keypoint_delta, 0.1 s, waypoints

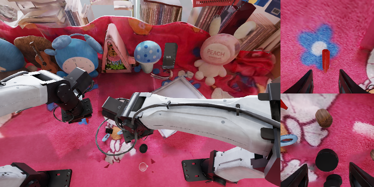R 5 510 108, 1 100 0, 94 -1 33, 58. L -220 509 173, -1 100 -1, 93 1 37, 37. Camera 547, 3 86 50, 100 -4 0

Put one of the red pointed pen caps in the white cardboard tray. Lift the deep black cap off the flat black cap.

R500517499505499503497499499 L500518499496500498504499503
